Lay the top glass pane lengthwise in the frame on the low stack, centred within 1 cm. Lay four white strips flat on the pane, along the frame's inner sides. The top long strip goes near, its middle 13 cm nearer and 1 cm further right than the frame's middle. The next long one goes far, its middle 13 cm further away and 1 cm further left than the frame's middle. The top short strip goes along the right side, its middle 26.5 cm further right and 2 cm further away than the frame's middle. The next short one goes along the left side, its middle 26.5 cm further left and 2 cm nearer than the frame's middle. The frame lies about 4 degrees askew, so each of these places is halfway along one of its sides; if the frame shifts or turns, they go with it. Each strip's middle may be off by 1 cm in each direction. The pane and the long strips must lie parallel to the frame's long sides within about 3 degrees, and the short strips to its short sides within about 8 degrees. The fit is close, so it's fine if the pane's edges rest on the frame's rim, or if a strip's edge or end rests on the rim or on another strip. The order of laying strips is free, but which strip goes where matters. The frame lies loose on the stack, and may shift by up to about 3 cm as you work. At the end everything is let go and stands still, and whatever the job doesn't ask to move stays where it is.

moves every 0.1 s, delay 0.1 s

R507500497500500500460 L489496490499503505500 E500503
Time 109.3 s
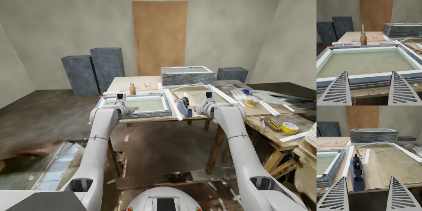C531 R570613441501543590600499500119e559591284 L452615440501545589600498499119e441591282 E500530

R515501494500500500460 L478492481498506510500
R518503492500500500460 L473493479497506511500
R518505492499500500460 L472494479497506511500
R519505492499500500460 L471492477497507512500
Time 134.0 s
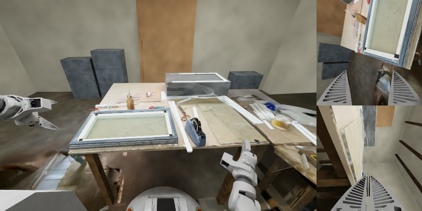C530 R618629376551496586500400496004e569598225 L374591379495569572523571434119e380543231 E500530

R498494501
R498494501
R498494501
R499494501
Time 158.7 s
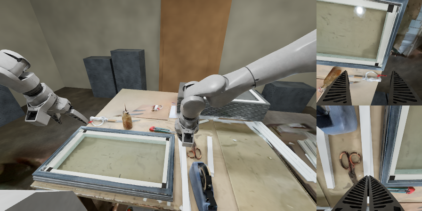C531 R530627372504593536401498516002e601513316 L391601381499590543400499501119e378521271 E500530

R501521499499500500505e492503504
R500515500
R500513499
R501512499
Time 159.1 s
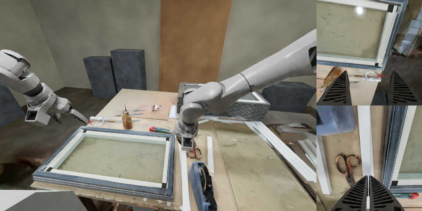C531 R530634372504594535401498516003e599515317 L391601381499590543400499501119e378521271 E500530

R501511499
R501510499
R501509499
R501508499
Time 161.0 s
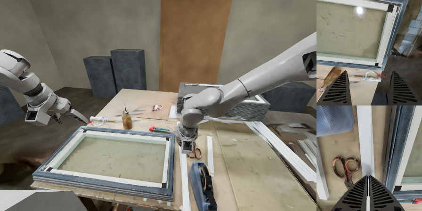C531 R531638373504593535401498516003e599517317 L391601381499590543400499501119e378521271 E500530

R502500498
R502500498
R502500498
R502501498
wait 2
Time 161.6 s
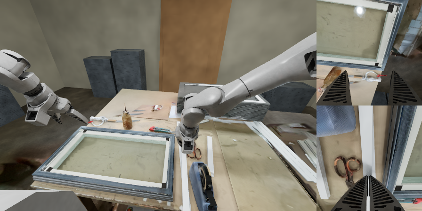C531 R531638372504594535401498516003e599517317 L391601381499590543400499501119e378521271 E500530

hold
hold
R500500500501500499533
R500500500501500499533
R499500501500500500519
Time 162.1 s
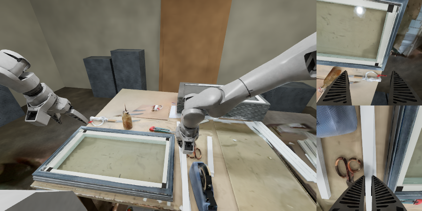C531 R532638372505593535401499515025e599517317 L391601381499590543400499501119e378521271 E500530

R499500500
hold
hold
hold
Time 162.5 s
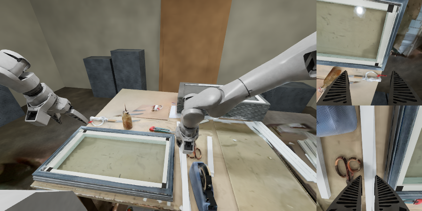C531 R532638372505593535401499515035e599517317 L391601381499590543400499501119e378521271 E500530

R499502500
R499505500
R500506500
R500504501
R501503501
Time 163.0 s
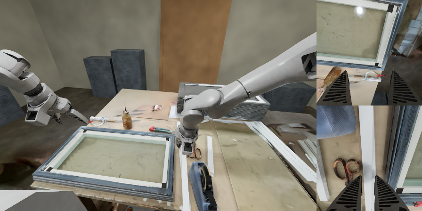C531 R531639372504594535401499515035e599517317 L391601381499590543400499501119e378521271 E500530

R501501501
R501501501
R501501501
R501500501
R501500501
hold
R501500501501500500465
R501500501501500500465
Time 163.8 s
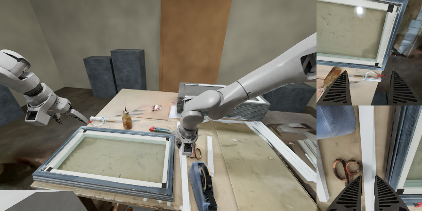C531 R531640372505593535401499515029e599518317 L391601381499590543400499501119e378521271 E500530

R500500499500500500478
R500500500500500500479
R500500500500500500479
R500492500
R500485500
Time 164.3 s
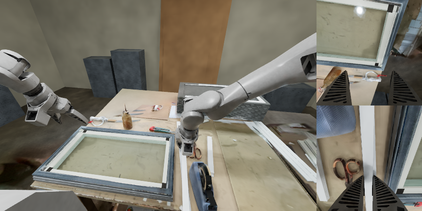C531 R531639372505593536401499516022e599517317 L391601381499590543400499501119e378521271 E500530

R499480500
R499478500
R499486501
R499493501
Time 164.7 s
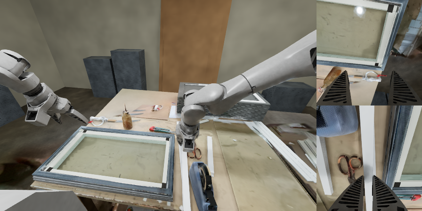C531 R532633372505593536401499516022e600514317 L391601381499590543400499501119e378521271 E500530

R499498500
R499498500
R499498500
R499498500
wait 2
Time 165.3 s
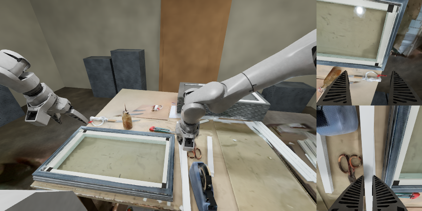C531 R531632372505593536401499515022e600513316 L391601381499590543400499501119e378521271 E500530

hold
R496478497500497500490
R492456494499494500490
R480456491500490500490
R472468488501487500490
R468481484500485500490
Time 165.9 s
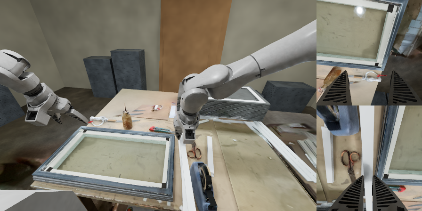C531 R526619369501594535400499506022e601506315 L391601381499590543400499501119e378521271 E500530

R468486484500485500490
R474490487500488500490e488486504
R472494487500488500490e485488505
R469497485500487500490
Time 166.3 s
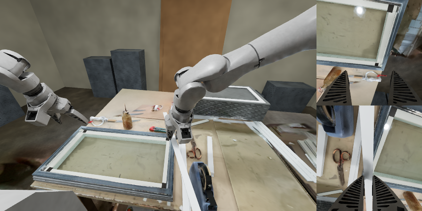C531 R514614363494594535401499487022e597501316 L391601381499590543400499501119e378521271 E500530

R468498484500486500490
R468498485501486500490
R466498485501486500490
R466499485500486500490
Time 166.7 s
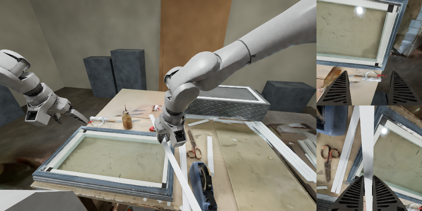C531 R502612357488593533405499469022e590499319 L391601381499590543400499501119e378521271 E500530

R467501485500486499490
R466502485500485499490
R466503484500486500490
R467504485500486500490
